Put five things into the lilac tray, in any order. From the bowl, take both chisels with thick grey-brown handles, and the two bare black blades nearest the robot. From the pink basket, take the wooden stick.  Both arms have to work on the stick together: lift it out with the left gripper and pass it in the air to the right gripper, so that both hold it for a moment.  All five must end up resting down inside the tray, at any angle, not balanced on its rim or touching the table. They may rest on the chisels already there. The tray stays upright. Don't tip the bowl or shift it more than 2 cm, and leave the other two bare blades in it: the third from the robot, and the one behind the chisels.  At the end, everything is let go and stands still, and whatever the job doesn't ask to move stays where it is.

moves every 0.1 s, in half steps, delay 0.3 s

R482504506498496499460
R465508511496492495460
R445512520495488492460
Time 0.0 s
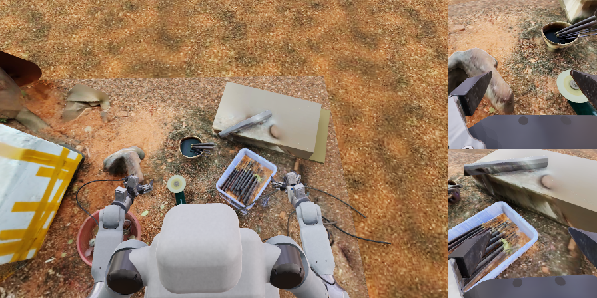C567 R575834361479559578596495529097e594768216 L406836356521560577597500474101e400774210

R433512525495486492460
R430512525495486492461
R430510525495486492474
R429512527495486492489
R429512527495486492500e511514558
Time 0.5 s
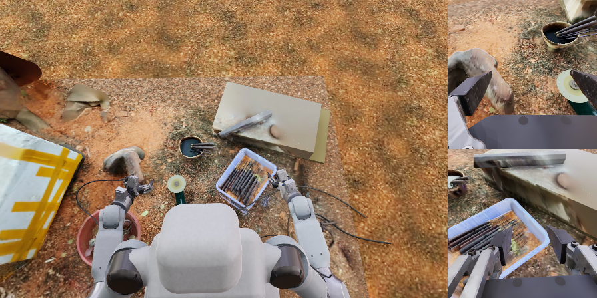C567 R563838365476564573592492538034e595771223 L406836356521560577597500474101e400774210

R432516526494486491500e511512563
R432516524494486491500
R430516525495486492500
R430516525494486494500
R432516524493486493500e497512571
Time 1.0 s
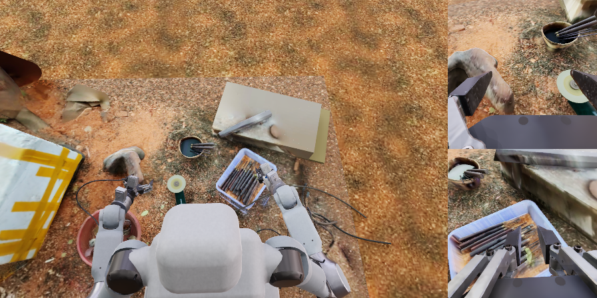C567 R546841371472569566586487549024e596775237 L406836356521560577597500474101e400774210

R433516525494486491500e496510572
R433516525494484491500
R432518526494486491500
R432516526494486491500
R439518526495484490500
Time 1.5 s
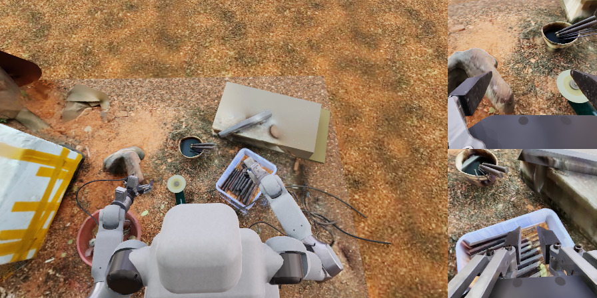C567 R528846377469575558578485561024e595777255 L406836356521560577597500474101e400774210

R439520523496484488500
R437520522495486490500e498456618
R439518526495484490500
R442518530496484488500
R435518526494486491500e460462604
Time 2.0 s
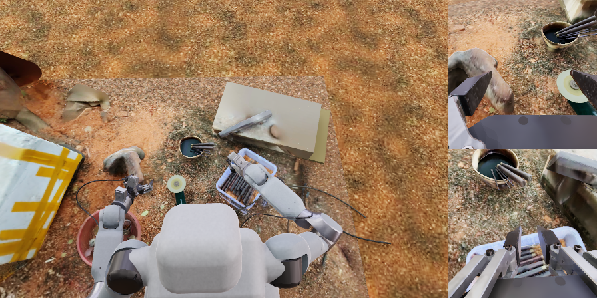C567 R510850382467580550569485571024e596770281 L406836356521560577597500474101e400774210

R438518528495486490500
R442516533496486488500
R446516523495488490500e444468576
R470510519497492493500
R481514519497492493500
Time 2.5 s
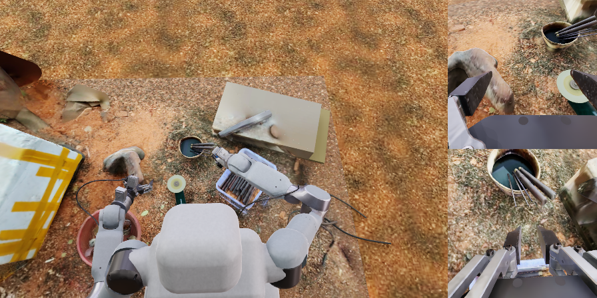C567 R493854388467585541558484580024e588762304 L406836356521560577597500474101e400774210

R481520516495490492500
R476516516497490493500e461466549
R486514515497494493500e468462544
R497512517500494493500
R493508512499494494500
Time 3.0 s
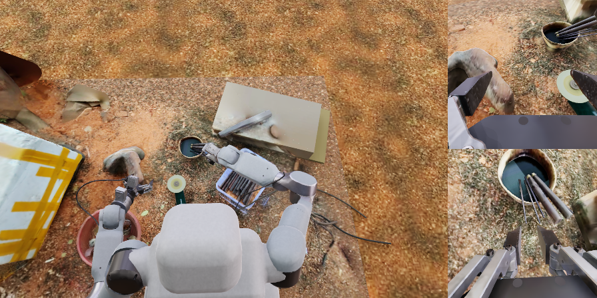C567 R483857391467588534550485585024e578757316 L406836356521560577597500474101e400774210

R497506505
R499506506499498497500e485472524
R501512506498496496500e479466530
R502512513500492493500
R501510510499494494500
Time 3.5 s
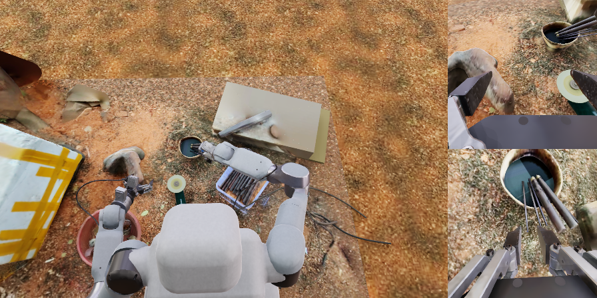C567 R481860392469590531547486587024e572752323 L406836356521560577597500474101e400774210

R501506506
R503502507e495488509
R502500504e498488508
R502498504
hold
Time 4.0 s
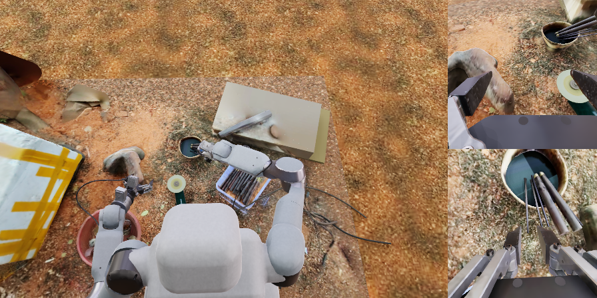C567 R481862394471591529542485589024e568748326 L406836356521560577597500474101e400774210

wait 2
R499514502
R496528502
R498526499
R501526498
R498522503e480496509
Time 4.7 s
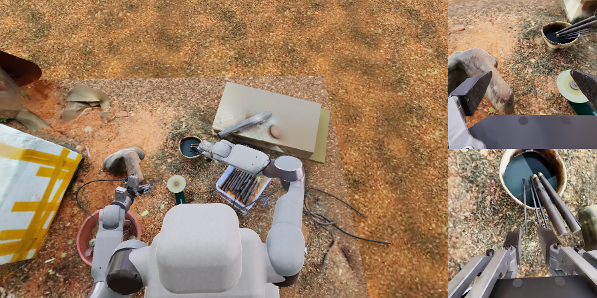C567 R481863395470591530542484589024e566748327 L406836356521560577597500474101e400774210

R497524501e478494510
R500518507
R504510509
R501510506
R499516502
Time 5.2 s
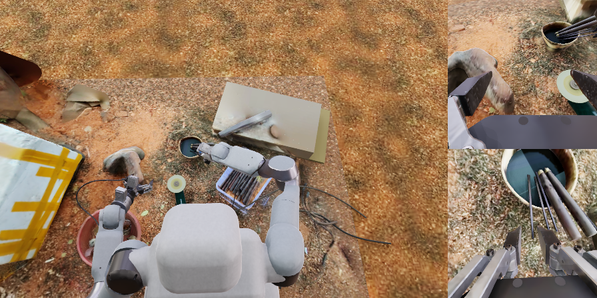C567 R480868395471591530542484589024e562749328 L406836356521560577597500474101e400774210

R497518501
R498516499e485498505
R502510501e490494505
R504502505
R503498507
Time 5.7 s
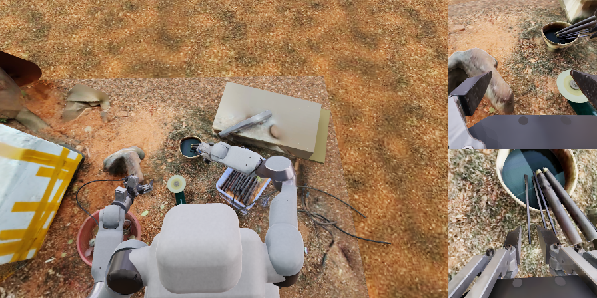C567 R479872395471591529542485589024e559749328 L406836356521560577597500474101e400774210

hold
hold
hold
R502500501500500500477
R501500503500500500477
R502490501500500500486
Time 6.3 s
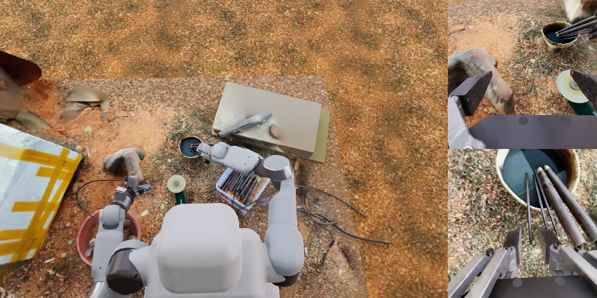C567 R479872396471591530542484589024e559749329 L406836356521560577597500474101e400774210

R504480498500500500495
R506464494502500504495
R504452493503500507495
R502440482508500517495
R497430475514500527495
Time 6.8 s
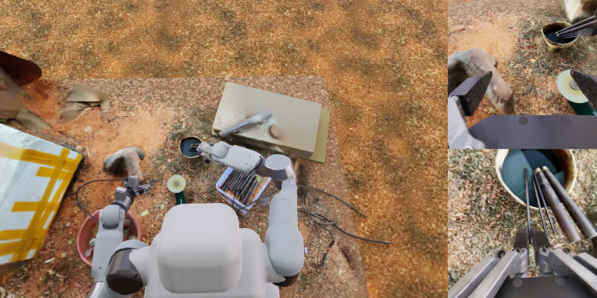C567 R480868396471591530543484589006e563747328 L406836356521560577597500474101e400774210

R500444469511498523495e575478480
R493458470507498519495e552482485
R490476482504498509495
R498492492
R495496497
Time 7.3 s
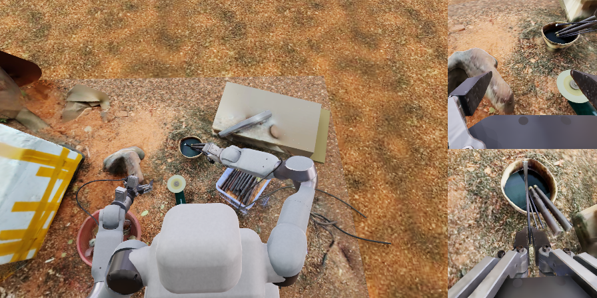C567 R481854392456581538546483587006e578743325 L406836356521560577597500474101e400774210

R497498498
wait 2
R511500490502506504495
R523502481503512507495
R543512461501522510495
R548512452503530514495
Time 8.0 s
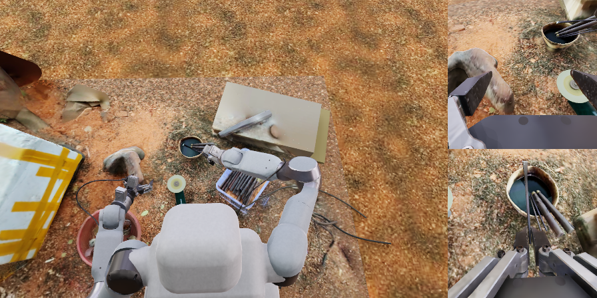C567 R482853391455580541547483586006e582743323 L406836356521560577597500474101e400774210

R530510459501520510495
R527508456500518512495
R538500460505526515495
R538514460500520507495
R531516458499520506495e525528455
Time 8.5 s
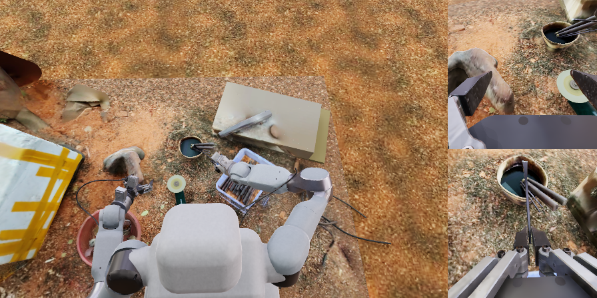C567 R491854384457574552565485574006e592748313 L406836356521560577597500474101e400774210

R539508463503528511495e528532447
R538518460500520507495
R535520458500520504495
R542514462502530508495
R536520461499522506495
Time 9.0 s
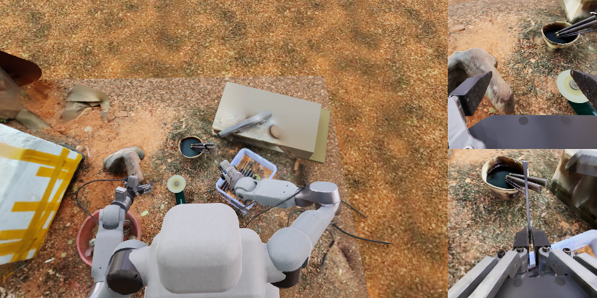C567 R503858375465571561580489559006e599753303 L406836356521560577597500474101e400774210

R536520461498522503495
R546516463501530506495
R533520462499520506495
R532528463497522505495
R542530470497532505495e495534459
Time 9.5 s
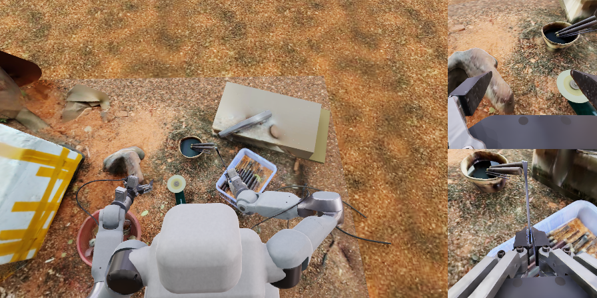C567 R514861366478568570593493536006e601759294 L406836356521560577597500474101e400774210

R546546455495536504495e489544453
R544546459495536504495
R525530475496522502495
R518530485496516502495
R518534490498518503495
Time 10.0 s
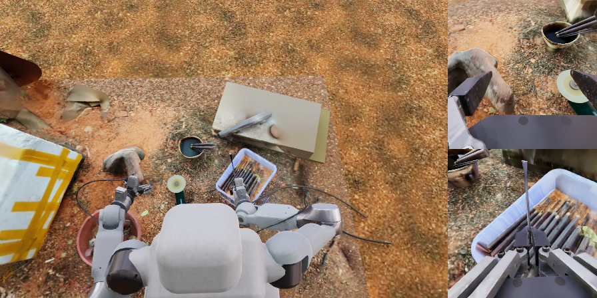C567 R524869359494569572599497511006e600765287 L406836356521560577597500474101e400774210

R517538487496518502495
R515532488496514502495
R513522494497510501495
R511520493498508499495
R508518495498508499495
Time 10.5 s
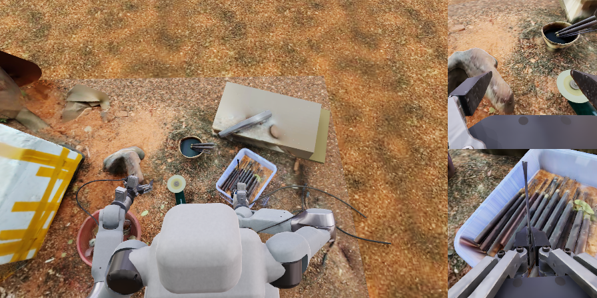C567 R527876356502571570600500497006e596770283 L406836356521560577597500474101e400774210

R506518494497508501495
R507518497499506502495
R507518497499506502495
R506516494497506501495
R502508497
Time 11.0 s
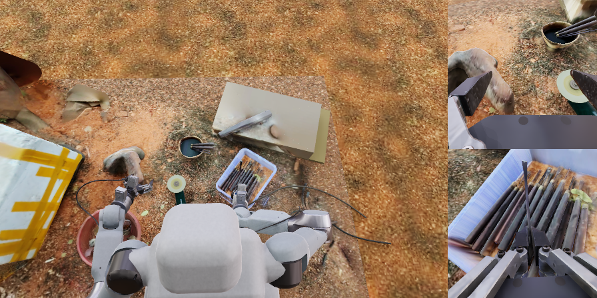C567 R528880355506572569600501491006e594772283 L406836356521560577597500474101e400774210

R504504498e499506490
R504502498e500504488
R502504497
hold
hold
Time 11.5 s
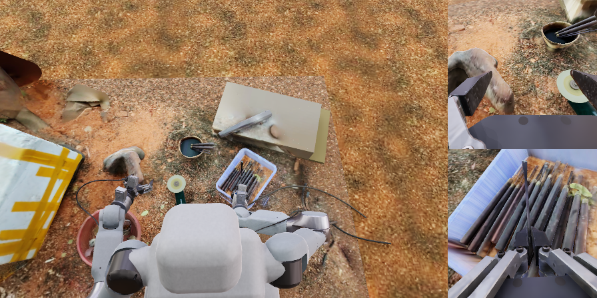C567 R529881354507573568599501488006e593774282 L406836356521560577597500474101e400774210

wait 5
R500498500500500500514
R500498500500500500511
R501476498499494497508
R499456494498488496500
R490432505497478493500
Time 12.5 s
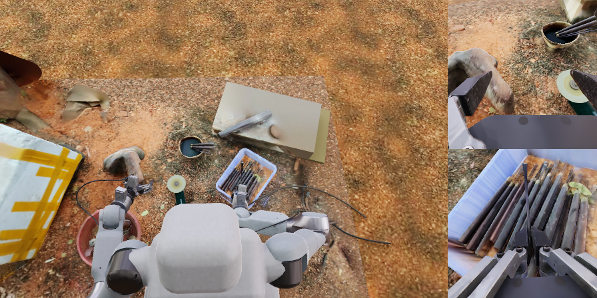C567 R529881354507573568599500489015e595772282 L406836356521560577597500474101e400774210

R477420511495468492500
R461436533494466491500
R448462546494466491500e501480533
R462480535497478493500e495494520
R470484538497480493500
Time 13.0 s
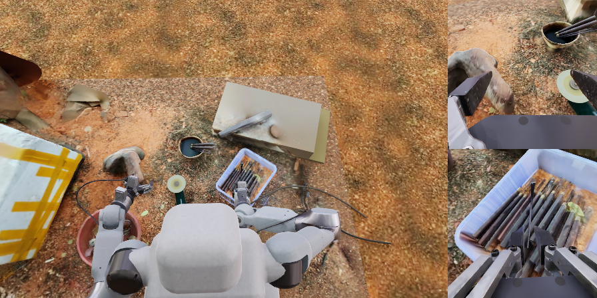C567 R526868356499576565599493510016e600766285 L406836356521560577597500474101e400774210

R460488546495470490500
R469484542497478493500
R472486542497480493500
R462492543495472490500
R470486541497480493500
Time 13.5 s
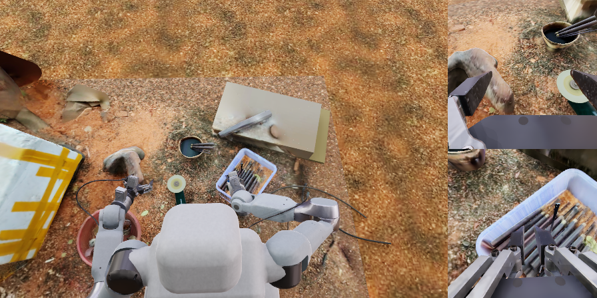C567 R515864366489579561594488532016e598762293 L406836356521560577597500474101e400774210

R472486542498478492500
R465490542493470489500
R472484542497480493500
R473484547498480492500
R465492542493470489500
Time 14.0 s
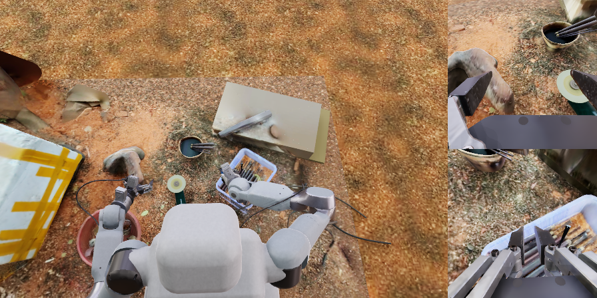C567 R506863374482583552582484555016e594758303 L406836356521560577597500474101e400774210

R469484542500480493500
R478484547500480493500e467454557
R468494541493470489500e452440571
R477482549499478490500
R484486544501484491500
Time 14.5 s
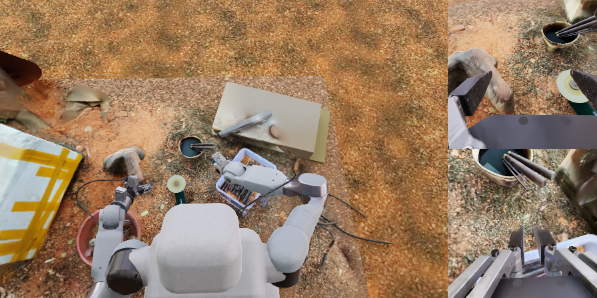C567 R496860383476587543566482573016e585751316 L406836356521560577597500474101e400774210

R482500529495480490500
R474490538497480493500e448448550
R491490534499488494500e461448541
R502502527499486490500
R497510517498484492500
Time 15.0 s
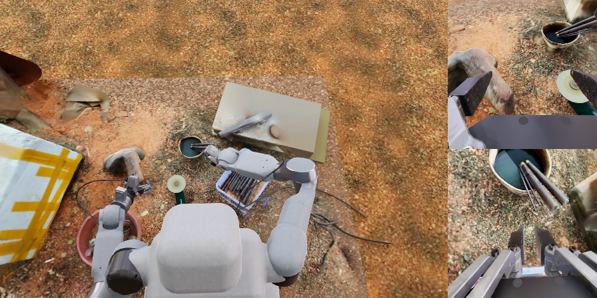C567 R488857392474590536551481584016e575742327 L406836356521560577597500474101e400774210

R494510517499484494500
R498508518499488494500e464474520
R501506517499490494500e468474518
R501506514500490496500
R505510510500490496500
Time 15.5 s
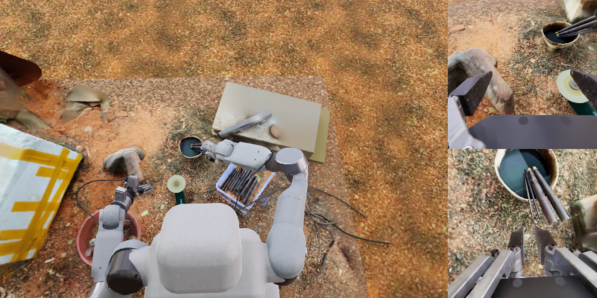C567 R486859395474592530540482590016e567736332 L406836356521560577597500474101e400774210

R505512508499490494500
R502504508499494497500
R504498509
R506498506
R505500503
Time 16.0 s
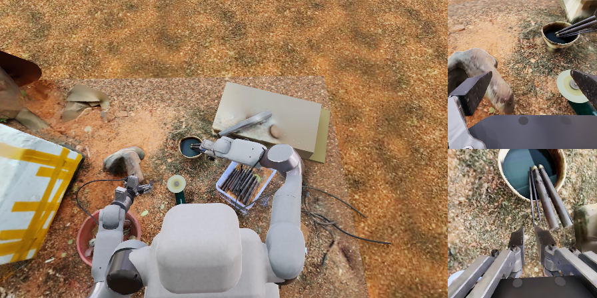C567 R485861396474593527531482593016e562734334 L406836356521560577597500474101e400774210

R505498503
R502498504
R502498504
hold
hold
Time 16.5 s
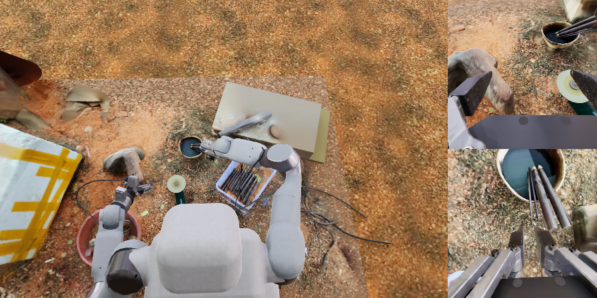C567 R486861397474593527531481593016e561734335 L406836356521560577597500474101e400774210

hold
R497514505
R494528510
R495526504
R499524502
R497524505
R494526501
R496522502
R501514503
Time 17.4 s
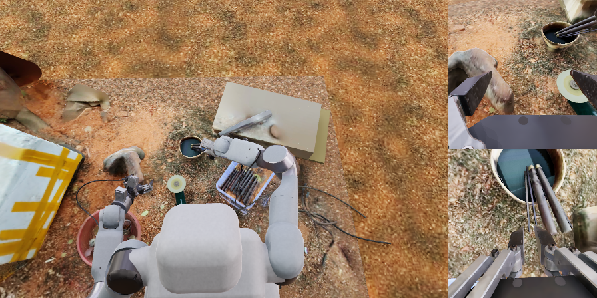C567 R484866399474593528531481593016e557737334 L406836356521560577597500474101e400774210

R499512502
R497516501
R494518499
R498516499
R501510498
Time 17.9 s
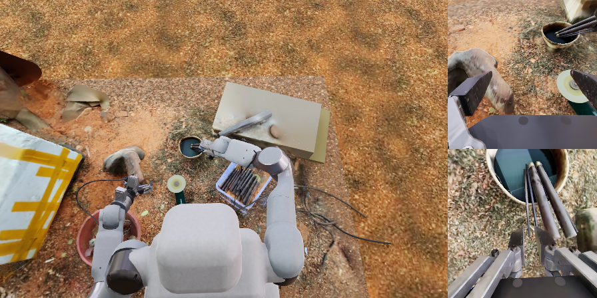C567 R484869400474593528531481593016e554740334 L406836356521560577597500474101e400774210

R501506498
R498504496
R499504494
R499504494
R499504494
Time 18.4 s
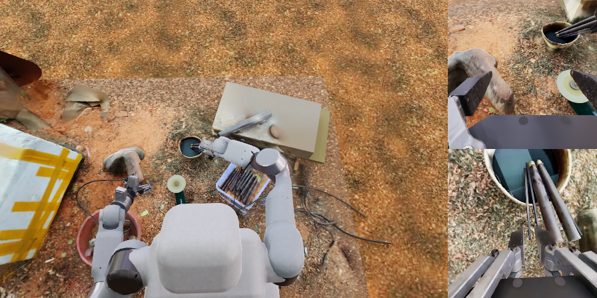C567 R484871401474593528532481593016e552741333 L406836356521560577597500474101e400774210

R499504494
R499504494
R499504494
R500502496
R499502497
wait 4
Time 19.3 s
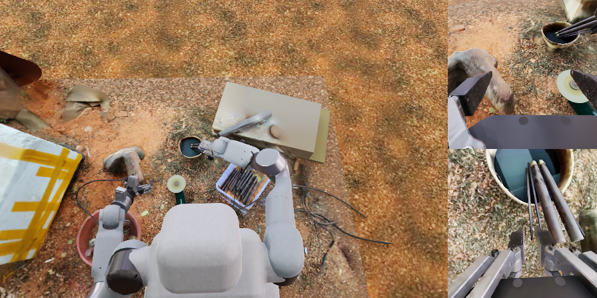C567 R483872400474593527531481593016e552741333 L406836356521560577597500474101e400774210

R501500503500500500484
R501500503500500500484
R502490501500500500492
R503480499500500500495
R505462496501500503495
R505448496503500507495
R503436488507500519495
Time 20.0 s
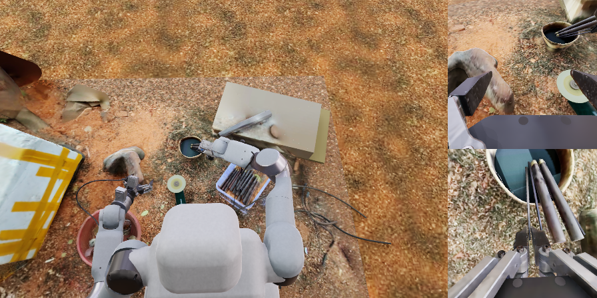C567 R484871400475593527531481593006e556740333 L406836356521560577597500474101e400774210

R500430477511500528495
R501442472509500524495e593488475
R492452474506498520495e568496476
R484470483502498513495
R496490491
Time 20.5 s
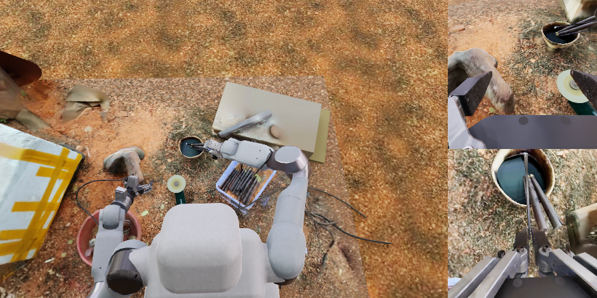C567 R487856397461585535535479591006e571734332 L406836356521560577597500474101e400774210

R494496499
R494494501
R496494502
R498496503
R498494503
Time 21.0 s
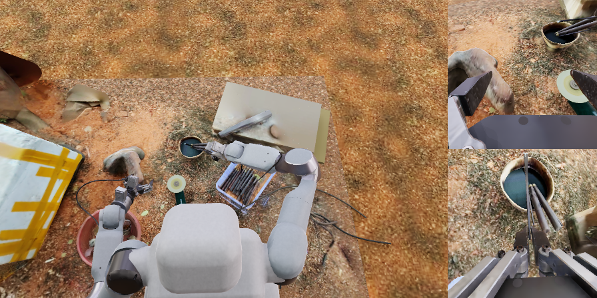C567 R486854395458584534535480592006e577734330 L406836356521560577597500474101e400774210

R498494503
R498494503
R498494503
R498494503
R497496501
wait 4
R510502492501508503495
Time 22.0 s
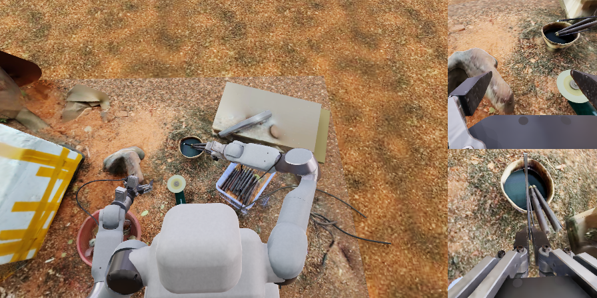C567 R486853396458583535536480591006e579735328 L406836356521560577597500474101e400774210

R520502482501514506495
R538510460501524510495
R545512446500530512495
R547516435499532513495
R541512436500532516495
R524508456498518511495
R525510459498520508495e532526459
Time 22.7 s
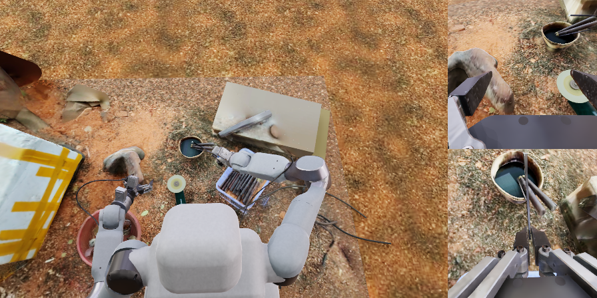C567 R497854389461579546556481580006e588738321 L406836356521560577597500474101e400774210

R537508459501530510495e537534448
R531516458499520506495
R527518456499518506495
R537512462502530508495
R535520458497522505495
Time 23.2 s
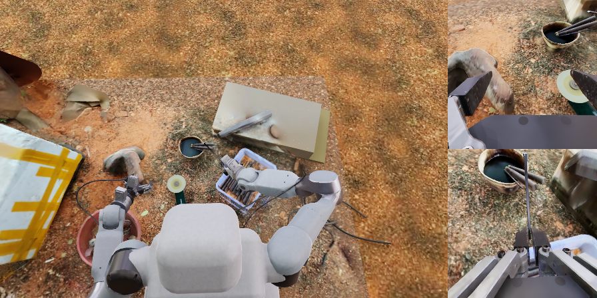C567 R506857378466577554573486567006e598744311 L406836356521560577597500474101e400774210

R527518456497520505495
R538514460500530507495
R531520461497520505495
R528522461497520505495
R538520465500530507495
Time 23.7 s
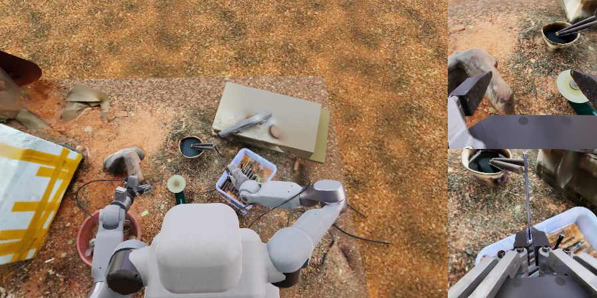C567 R515859371475574563588489547006e602749303 L406836356521560577597500474101e400774210

R544538447497536505495e504540455
R542540451494536506495e497544456
R535540458496536507495
R536542464497536505495
R521530473496520502495
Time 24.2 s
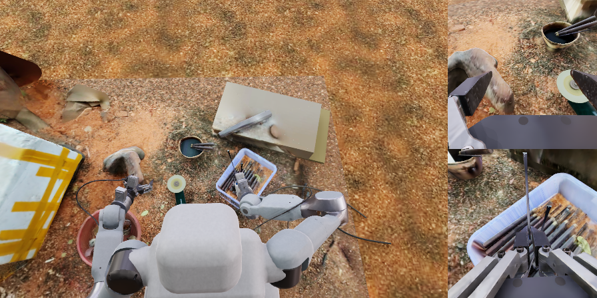C567 R525866361488574566597495523006e603755295 L406836356521560577597500474101e400774210

R517530484496516502495
R517534492496518502495
R514538485494516501495
R513530489496514502495
R511524493497512501495
